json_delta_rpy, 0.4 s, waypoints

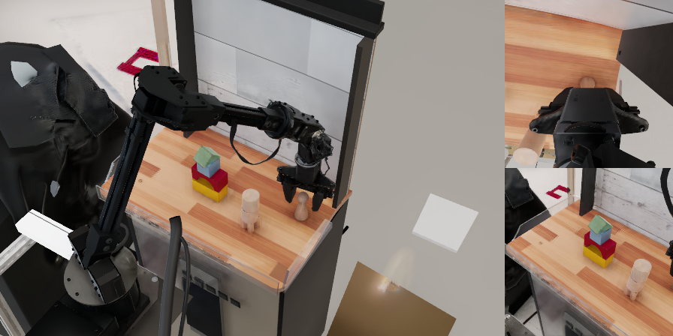R 324 -157 51, 0 -1 -100, 13 -99 1, 41. Camera -285 -423 843, 58 35 -74, 52 -85 0

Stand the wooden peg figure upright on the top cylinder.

{"arm": {"position": {"x": -0.7, "y": 1.1, "z": -0.4}, "rotation": {"roll": 0.3, "pitch": 0.1, "yaw": 0.1}, "grip": 0.16}}
